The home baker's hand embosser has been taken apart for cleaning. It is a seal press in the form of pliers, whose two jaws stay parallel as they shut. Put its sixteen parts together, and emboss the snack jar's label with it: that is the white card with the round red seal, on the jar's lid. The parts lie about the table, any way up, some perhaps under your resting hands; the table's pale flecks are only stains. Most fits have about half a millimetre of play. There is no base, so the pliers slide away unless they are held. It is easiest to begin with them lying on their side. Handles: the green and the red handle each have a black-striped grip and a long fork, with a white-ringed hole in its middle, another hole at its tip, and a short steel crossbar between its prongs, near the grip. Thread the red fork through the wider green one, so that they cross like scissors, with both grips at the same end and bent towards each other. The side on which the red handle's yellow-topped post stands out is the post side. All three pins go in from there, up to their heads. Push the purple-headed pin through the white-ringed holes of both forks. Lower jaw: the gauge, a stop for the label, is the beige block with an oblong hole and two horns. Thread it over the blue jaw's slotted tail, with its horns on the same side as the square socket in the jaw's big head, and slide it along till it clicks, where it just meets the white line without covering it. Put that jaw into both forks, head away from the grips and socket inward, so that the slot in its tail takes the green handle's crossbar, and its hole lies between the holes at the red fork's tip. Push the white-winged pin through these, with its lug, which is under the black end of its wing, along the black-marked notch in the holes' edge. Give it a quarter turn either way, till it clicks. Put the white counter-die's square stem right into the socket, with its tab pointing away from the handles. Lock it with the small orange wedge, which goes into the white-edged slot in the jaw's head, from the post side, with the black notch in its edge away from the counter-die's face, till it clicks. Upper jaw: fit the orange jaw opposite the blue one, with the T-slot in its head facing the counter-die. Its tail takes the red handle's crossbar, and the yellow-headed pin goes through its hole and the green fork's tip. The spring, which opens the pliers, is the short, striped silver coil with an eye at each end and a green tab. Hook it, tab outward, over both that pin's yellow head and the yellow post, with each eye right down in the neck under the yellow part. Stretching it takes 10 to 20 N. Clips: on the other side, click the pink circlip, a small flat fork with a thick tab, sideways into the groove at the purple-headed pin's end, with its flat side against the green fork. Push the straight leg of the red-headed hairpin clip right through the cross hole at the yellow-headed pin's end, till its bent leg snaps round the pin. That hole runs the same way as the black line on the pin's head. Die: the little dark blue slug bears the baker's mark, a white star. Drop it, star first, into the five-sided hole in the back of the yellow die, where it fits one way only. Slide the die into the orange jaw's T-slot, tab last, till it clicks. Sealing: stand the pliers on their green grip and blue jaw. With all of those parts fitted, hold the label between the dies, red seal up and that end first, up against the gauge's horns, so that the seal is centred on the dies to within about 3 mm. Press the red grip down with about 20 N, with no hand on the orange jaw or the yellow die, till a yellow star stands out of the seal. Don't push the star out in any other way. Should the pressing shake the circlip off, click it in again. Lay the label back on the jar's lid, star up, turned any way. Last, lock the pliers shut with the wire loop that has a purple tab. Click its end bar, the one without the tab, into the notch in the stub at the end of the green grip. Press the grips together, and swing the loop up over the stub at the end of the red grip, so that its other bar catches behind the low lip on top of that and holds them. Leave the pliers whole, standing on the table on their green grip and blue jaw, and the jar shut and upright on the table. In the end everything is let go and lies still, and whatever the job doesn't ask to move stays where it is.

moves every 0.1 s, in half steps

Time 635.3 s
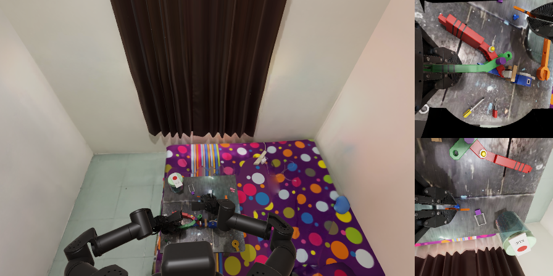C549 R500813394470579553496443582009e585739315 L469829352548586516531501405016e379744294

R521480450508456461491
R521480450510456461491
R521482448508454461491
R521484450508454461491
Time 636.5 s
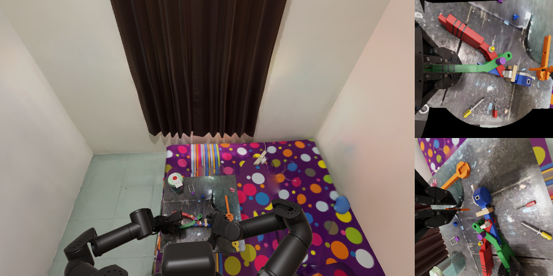C549 R513804363493587549403481518009e592705322 L469829352548586516531501405016e379744294

R513486463505466471491
R513490467506470473491
R508506475504478482491
R506522481503484488491
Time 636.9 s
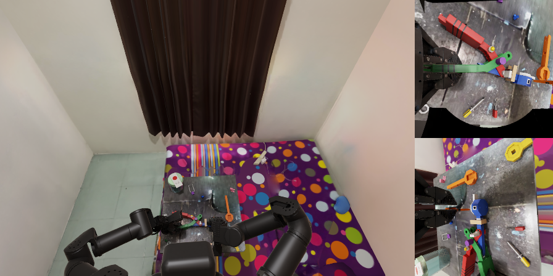C549 R515804358497586551400497499009e589700323 L469829352548586516531501405016e379744294

R505522486501490492491
R505518487499494494491
R501508494
R500504496
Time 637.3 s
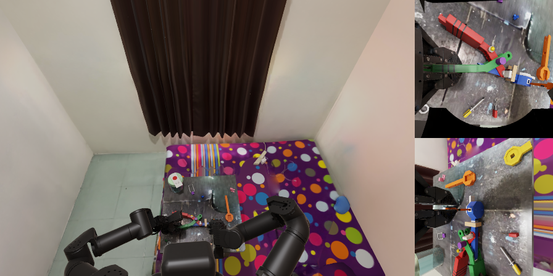C549 R516806356498586552400501495009e588700325 L469829352548586516531501405016e379744294

hold
hold
R498506504
R499510508500502502491
R497508506
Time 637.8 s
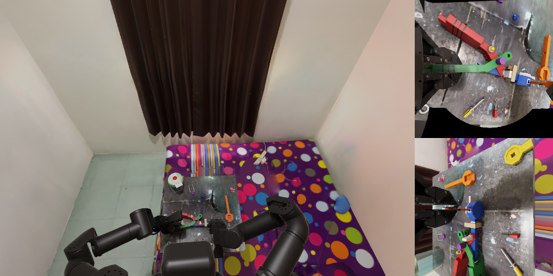C549 R516807357499586552400501496009e587701325 L469829352548586516531501405016e379744294

R496508502
R496512500
R498516498
R500512498
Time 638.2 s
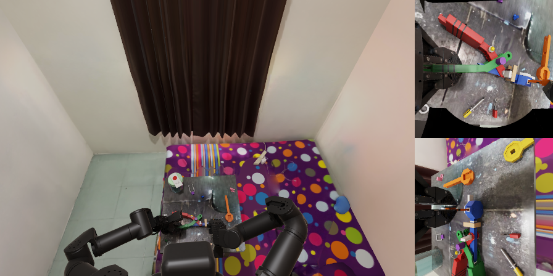C549 R516809358498585552400500496009e587702325 L469829352548586516531501405016e379744294

R500506498
hold
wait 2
R500508498
R500512500
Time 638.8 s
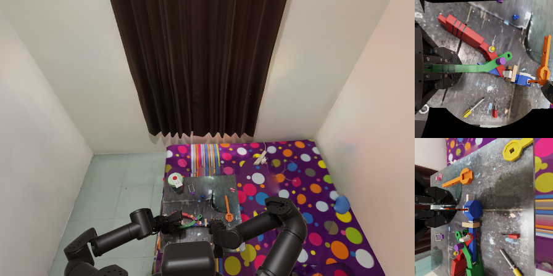C549 R516811357498585552400500496009e587703325 L469829352548586516531501405016e379744294

R500514498
R500514498
R500514498
R500514498
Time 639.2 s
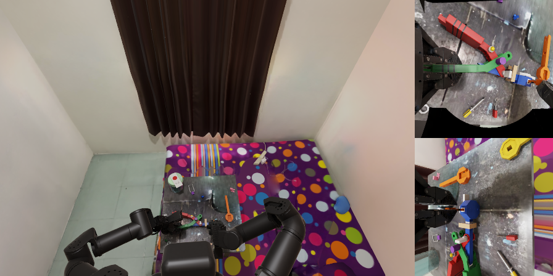C549 R516813357498585552400500496009e586705326 L469829352548586516531501405016e379744294

R500510500
R500504500
hold
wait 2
R500510498
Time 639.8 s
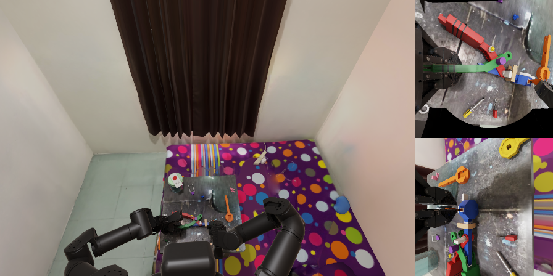C549 R516814357498585552400500496009e586705326 L469829352548586516531501405016e379744294

R500516498
R500518498
R500510498
R500510498
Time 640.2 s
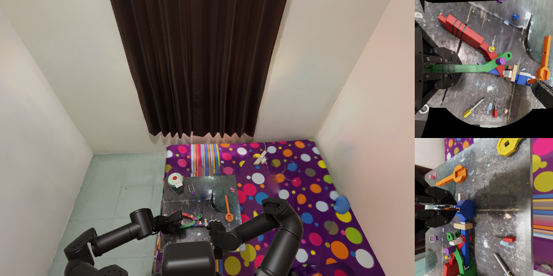C549 R516817357498585552400500496009e585707327 L469829352548586516531501405016e379744294

R500514498
R500516498
R500514498
R500508500
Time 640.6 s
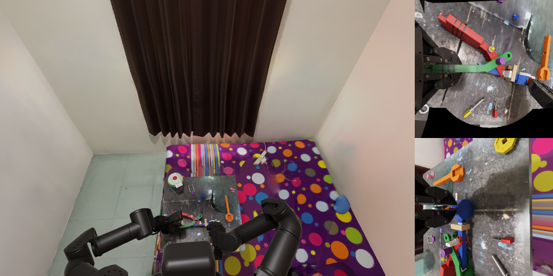C549 R516819357498585552400500496009e584709327 L469829352548586516531501405016e379744294

R500504498
R500504498
R500504498
R500504498
R500504498
R500504498
R500504498
R500504498
R500504498
R500504498
R500504498
R500504498
R500498498498498500491
R500492500498496500491
R500496500
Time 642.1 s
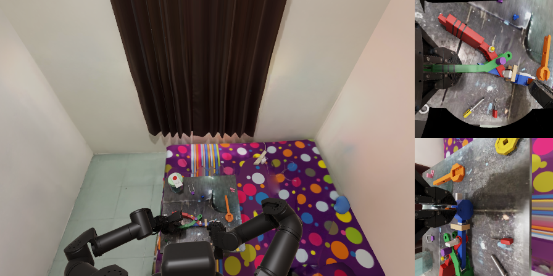C549 R516819357497586551400500495009e584708327 L469829352548586516531501405016e379744294

R500500500
hold
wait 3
R500502500500500500514
R498502500500500500509
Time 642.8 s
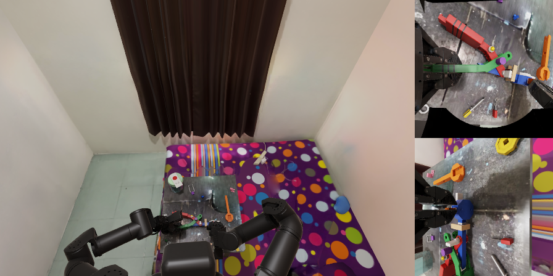C549 R516819357497586551400500494013e584708327 L469829352548586516531501405016e379744294

R500500500500500500507
hold
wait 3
R501474486
R501450472
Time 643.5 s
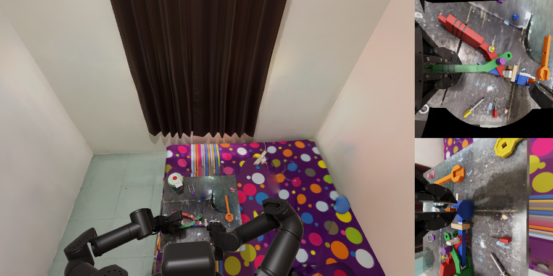C549 R516816355497586551400500494017e586705326 L469829352548586516531501405016e379744294

R518438496490498499505
R537436527478498498505
R556438581470498499511
R571454612462498498509
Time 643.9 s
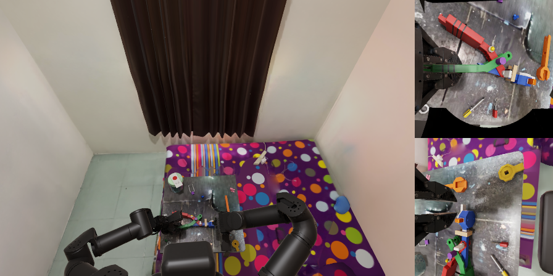C549 R523809356497595532400501491023e592693321 L469829352548586516531501405016e379744294

R578488627464500497509
R571520616466498497506
R546524566480500496500
R530544539487502495500
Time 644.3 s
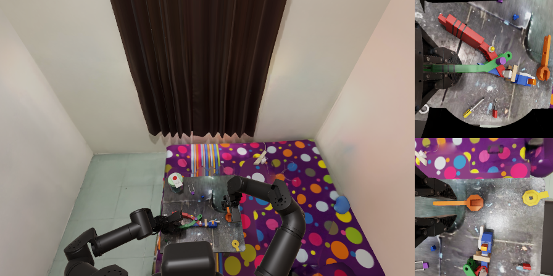C549 R536810377499600509401500489032e580691328 L469829352548586516531501405016e379744294

R525568526484500498500
R524562522488500497500
R515544515492500497500
R507522507
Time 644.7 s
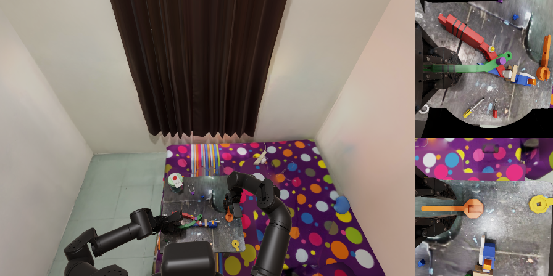C549 R540820381500600501401500489032e571700333 L469829352548586516531501405016e379744294

R500508502
hold
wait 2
R504524500
R506548501
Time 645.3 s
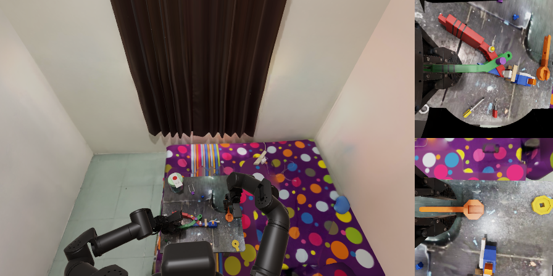C549 R541824381500600501401500489032e569702334 L469829352548586516531501405016e379744294

R504552498
R500544498
R500530498
R500520498
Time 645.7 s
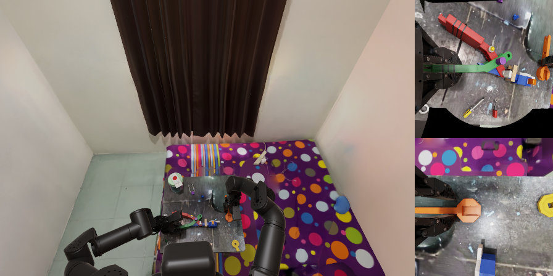C549 R541831381500600500401500489032e567708334 L469829352548586516531501405016e379744294

R500510500500500500467
R498504502500500500467
R498500502500500500477
R498500500500500500488
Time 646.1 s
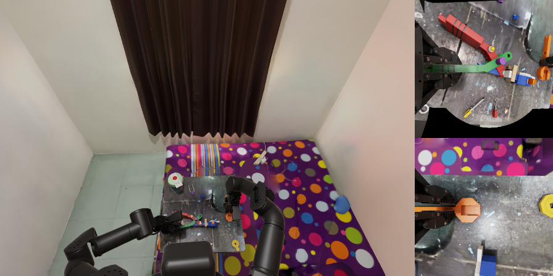C549 R541832381500600500401500489013e567709334 L469829352548586516531501405016e379744294

R500500500500500500487
R500500500500500500487
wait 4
L500500500500500500514
L500500500500500500510
L500500500498500500508
hold
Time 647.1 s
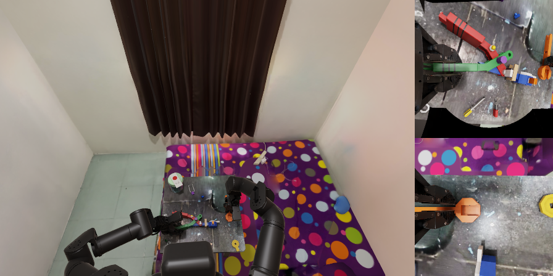C549 R541832381500600500401500489013e567708334 L468829351548587515531500405025e379744294

hold
L500496502
L500498502
R498470500 L488474499
R496438498 L475452494
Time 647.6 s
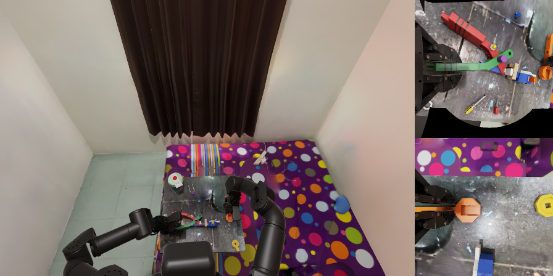C549 R541829380501600499401501489013e569706334 L467827350548587514531499405025e377742293

R482402504507502507490 L478444502503494490500
R466382505513504513490 L488450503502488482500
R460372504515504515490 L496464504499482472500
R456370502516504517490 L507470505498478462500
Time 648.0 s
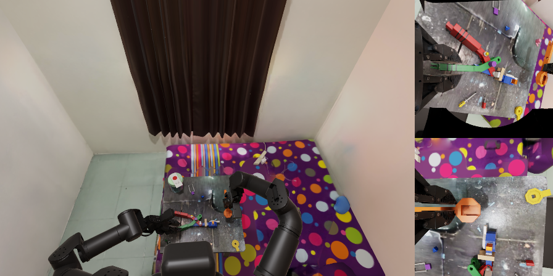C549 R536807379493600507400494492013e581692328 L467816351561577520539493408025e371738285

R438382500522506524490 L505476508496474458500
R421396497529508529490 L505476506496472456500
R400430485533508535490 L505474506498472454500
R384458483538510541490 L504476504496472454500
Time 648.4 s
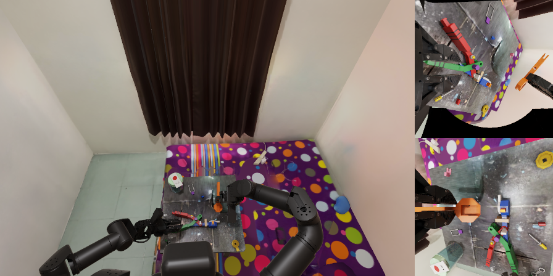C549 R518789380474591531404474495013e594688318 L470809352578553533551476417025e368738275

R377494471538512545490e550572471 L506478503494472454505
R378516467536512545490e524596494 L509476505496472454505e510534457
R398530461526508538490 L511476505496472452500e518544456
R418534465519506528490 L512476503495472450500
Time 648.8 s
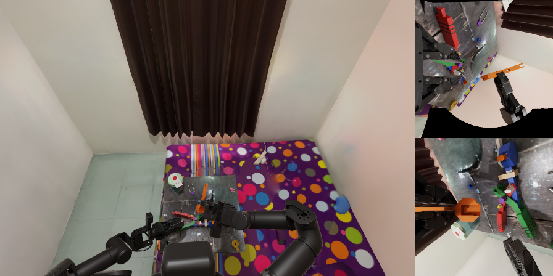C549 R497790378454569556414449493013e598703316 L472803354584524549554455429029e370744267

R446528477514504519490 L510478503496474456500
R464526475507502511490 L510480501496476462500
R483512490503502506490 L517484512497484472500
R491508491 L526494520498490482500
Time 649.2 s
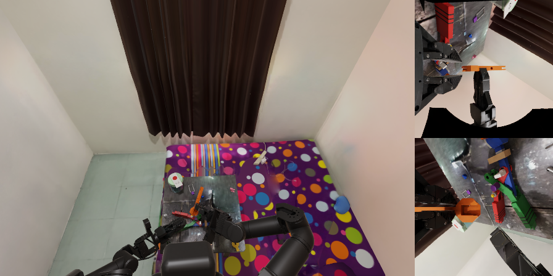C549 R490794375450562561418443491013e595711319 L475799356580505560551440438029e376752263

L520492520501494490500
L513492515499496494500
L505496510
L502496504
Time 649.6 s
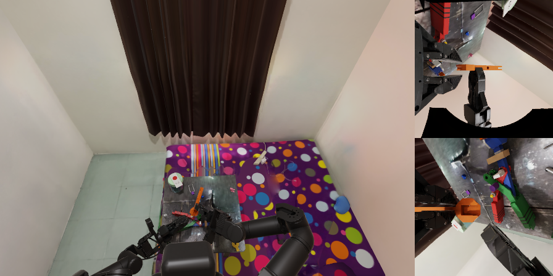C549 R490794374450562561418443491013e595711319 L478798358578503562550438440029e379756263

L498498504
L498498504
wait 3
L518500518
L537504535
L539500534
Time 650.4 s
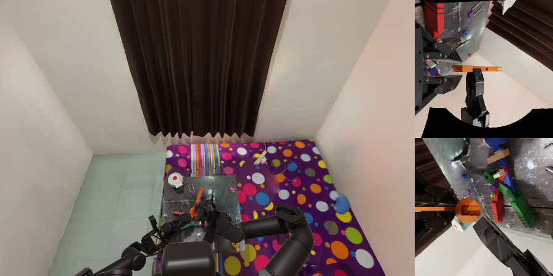C549 R490794374450562561418443491013e595711319 L482799362578502562550438440029e382759265

L532500525
L522500516
L515500511
L507502505502500502471
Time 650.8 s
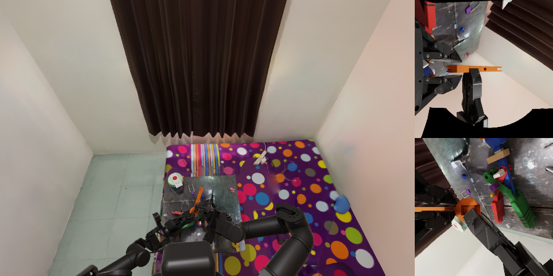C549 R490794374450562561418443491013e595711319 L486799366578502562550438439025e385761268

L504500500502500502471
L502500498500500500481
L500500498500500500486
L500502498500500500486
L500502500500500500486
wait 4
R500500500500500500514
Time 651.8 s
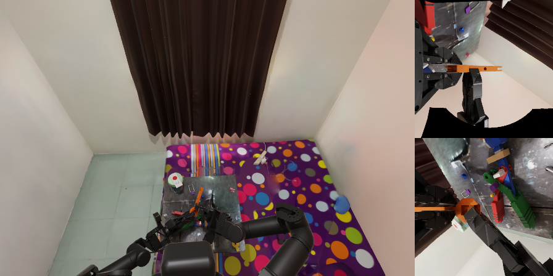C549 R490794374450562561418443491013e595711319 L486799366578502562550439439016e385762268

R500500500500500500509
R500500500500500500507
hold
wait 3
R513484487
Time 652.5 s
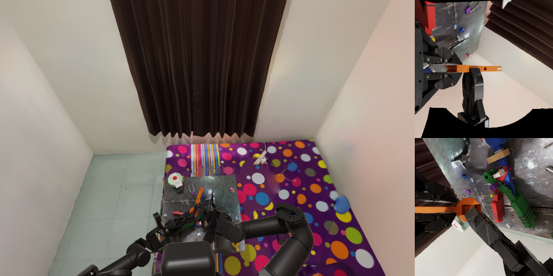C549 R490793374450562561419443491020e596711318 L486799366578502562550439439016e385762268

R525470472
R533464467
R533466465
R520478480 L502496500489492485490
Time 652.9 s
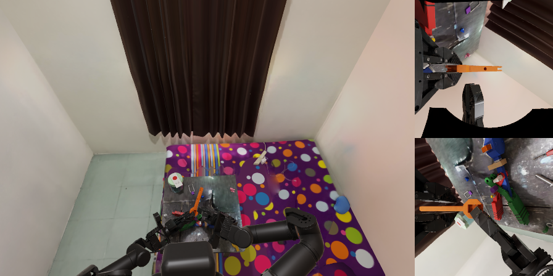C549 R495787368450562560419443491020e602708312 L486799366577502563550437441016e386762267

R510494495 L500494502477484470490
L502494500470480463490
L500492502468476461490
L502490502468476459490
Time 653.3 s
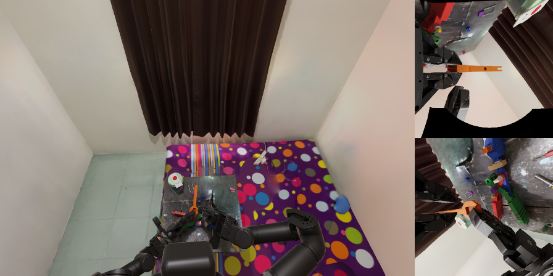C549 R496786367450562561419442491020e603708311 L486798367568497573539417461016e390766263

L502492502470476457490
L500492502470476459490
L500492502468476459490
L500490502473480464490e542518458
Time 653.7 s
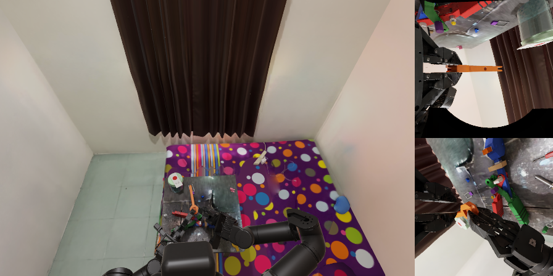C549 R496786367450562561419443491020e603708311 L487796368553497585515402487016e397770255

L500492500479484472490e539516462
L496496500486488481490
L496498500491492489490
L496498502495496494490
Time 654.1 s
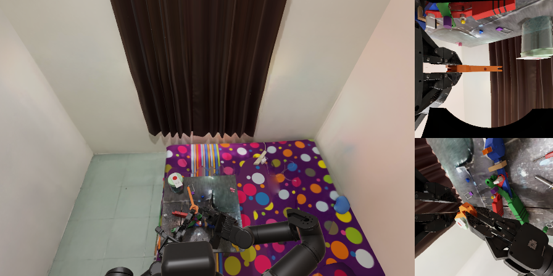C549 R496786367450562561418443491020e603708311 L487795367545500589500400500016e403773250

hold
hold
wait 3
R502502500488516505500
R504506502477530508500
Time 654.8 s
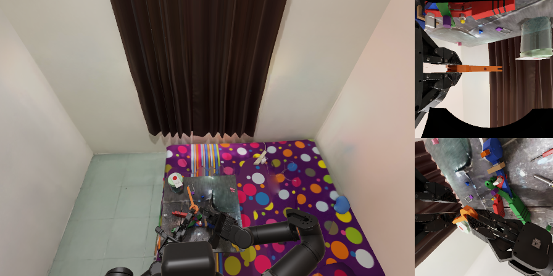C549 R498787368454565561419441502020e602708311 L487795368545500590500400500016e403773250

R496504498475534512500
R496502498475536512500
R497506494471534513500
R496504496471534515500
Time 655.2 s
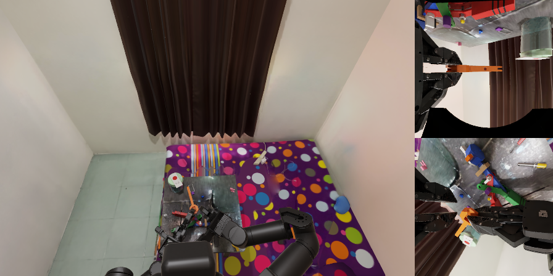C549 R499789368465574558429439535020e599713315 L487795368545500590500400500016e403773250

R498502500469538517500
R496502498467540517500
R496502500466542519505
R494502501466540521505
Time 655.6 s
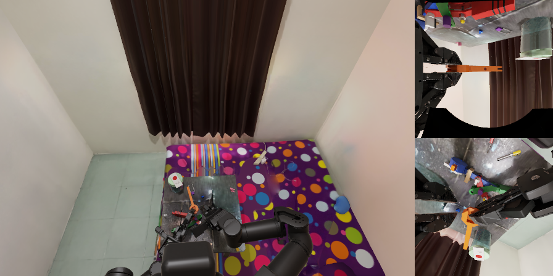C549 R500790367472583547452445569023e595719317 L487795368545500590500400500016e403773250

R498502504466542521500
R500502504464542521500
R498502502462540522500
R500504504462540522500
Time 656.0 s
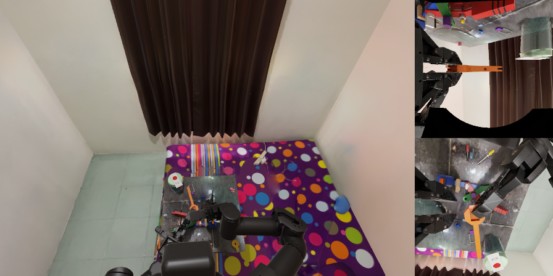C549 R501791367471590531483463591025e592728316 L487795368545500590500400500016e403773250

R498504504462538524500
R500504504462538526500
R503504506460538526500
R502506504460538526500
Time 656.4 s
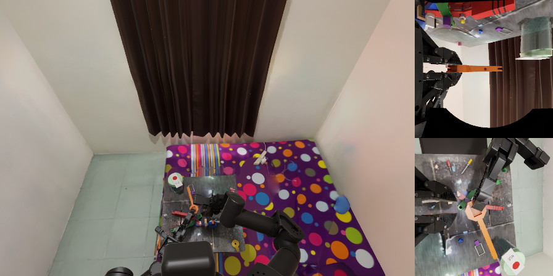C549 R501792367461591514513490599025e589737314 L487795368545500590500400500016e403773250

R502506504460538528500
R500506500458536528500
R502506502458534528500
R500504504459534530500
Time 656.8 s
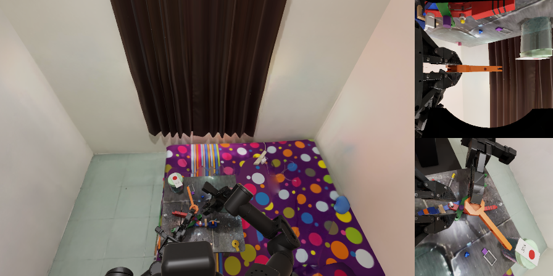C549 R501793367446584499535524591025e585746311 L487795368545500590500400500016e403773250

R504506504459534532505
R502506502461534534505e490530479
R504508500461532534500e492528479
R509506505461532532500
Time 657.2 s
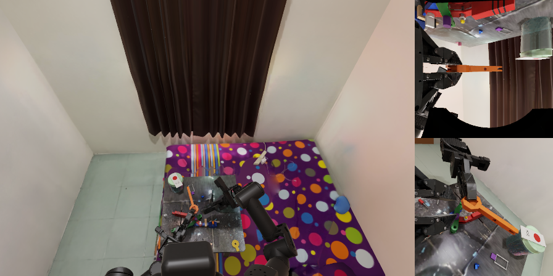C549 R502793367427568492544556570029e582752307 L487795368545500590500400500016e403773250

R504506502459532536500
R502506502461532538500
R504508502463530536500
R506508501467528535500
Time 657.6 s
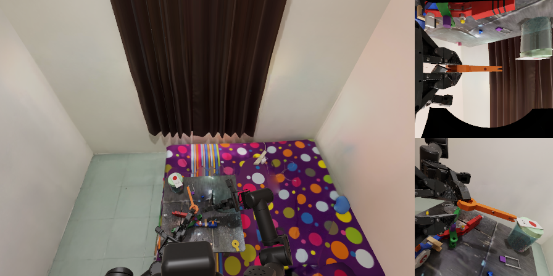C549 R502794368412547494539580546029e579758302 L487795368545500590500400500016e403773250

R506508501469526533500
R504508500471526533500
R504508502473526533500
R504508500473524533500e497520468
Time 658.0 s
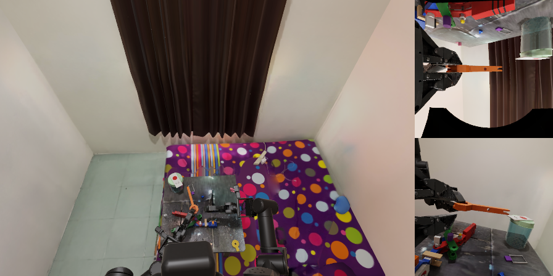C549 R502793368402521505521596520029e575764296 L487795368545500590500400500016e403773250

R504508502477522530500e503514472
R508516501478520524500
R492510501482516522500
R476504504484514520500
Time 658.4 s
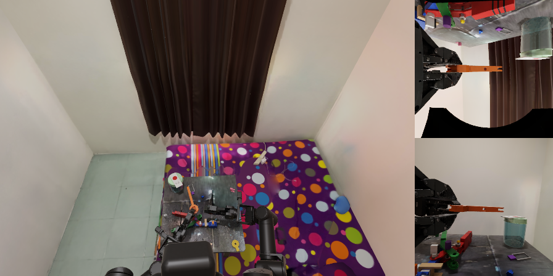C549 R501795369401505516506600505029e573767291 L487795368545500590500400500016e403773250

R478504504489510515500e493510487
R486502501493508511500e511502487
R495514494494502501500
R497512494
